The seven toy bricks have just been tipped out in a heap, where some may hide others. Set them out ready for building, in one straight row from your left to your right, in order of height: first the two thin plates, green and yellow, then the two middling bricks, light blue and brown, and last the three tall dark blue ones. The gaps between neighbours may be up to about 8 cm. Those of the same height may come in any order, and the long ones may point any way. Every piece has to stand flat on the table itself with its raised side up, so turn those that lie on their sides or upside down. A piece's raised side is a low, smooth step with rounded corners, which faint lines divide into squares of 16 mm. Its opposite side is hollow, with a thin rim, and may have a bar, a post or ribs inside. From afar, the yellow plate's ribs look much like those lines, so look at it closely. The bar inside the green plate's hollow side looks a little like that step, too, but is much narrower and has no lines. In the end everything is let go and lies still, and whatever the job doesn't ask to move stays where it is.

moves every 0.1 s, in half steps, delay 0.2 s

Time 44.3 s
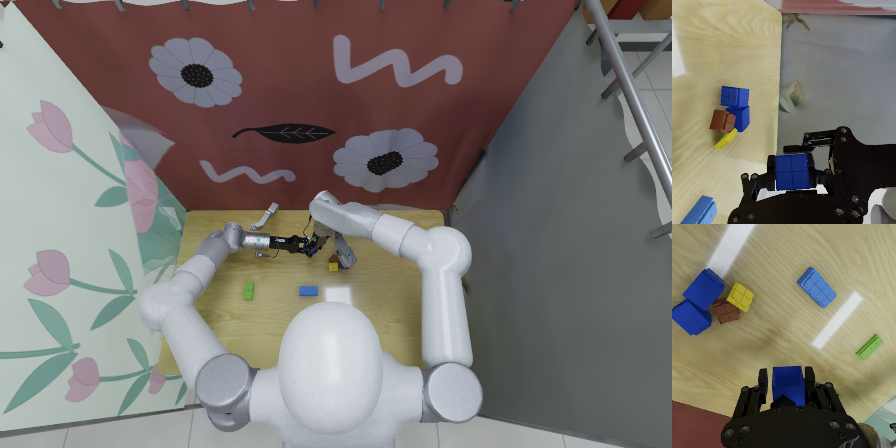C566 R478789352478597487432475431041e554702317 L477789356597524498524404511031e398727296

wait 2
R502488502
R506478503502498500500
R524466516507488493500 L501504492506504503490
R538460525510480488500e473416491 L504508487513510504490
R558458544518468479500 L510512477531518507490
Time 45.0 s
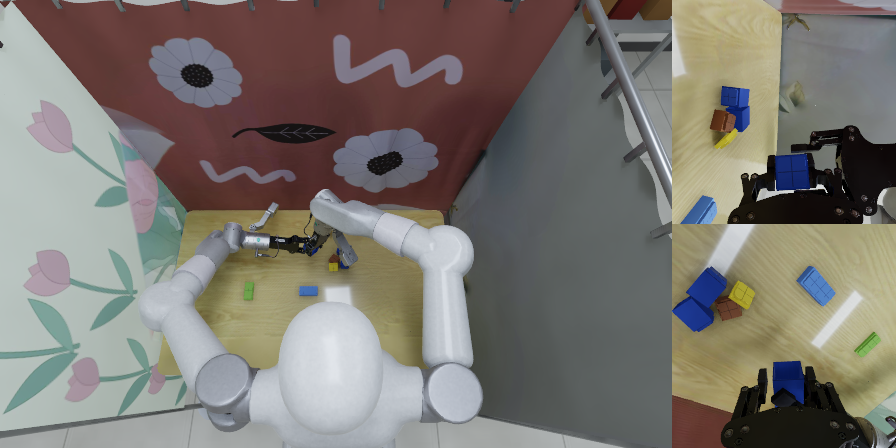C566 R480786352479597486434475429041e553697316 L477790356597525497525404509031e398727296

R569462558524458476500 L515518470543524511490e497482506
R570470552523456473500 L518516465549528512490e491478503
R569472548523454473500e477440482 L516518462550530514490
R571474550523452471500e481442481 L517518460551530513490
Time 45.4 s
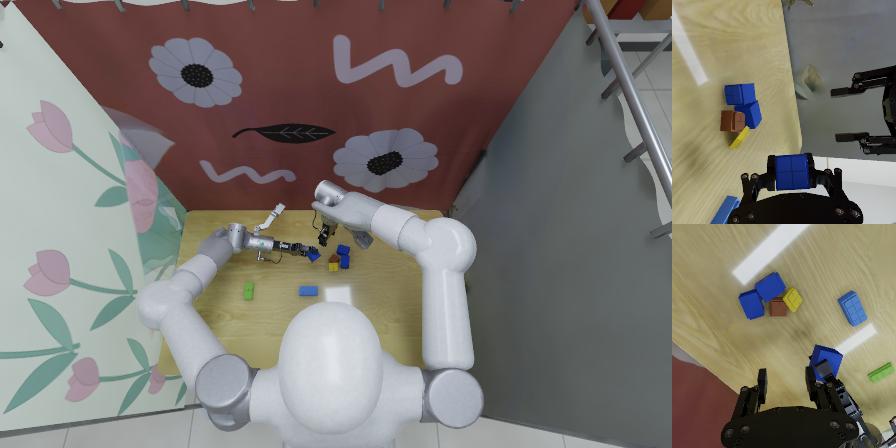C566 R493779362497600497454496412041e550685314 L479794350593535490532408478031e397725296

R574470553525452470500 L517518460551530513490
R571472550523454473500 L517520460553530513490
R571472548523454473500 L519520461553530513490
R575472551523454471500e536476490 L519520459550532514490
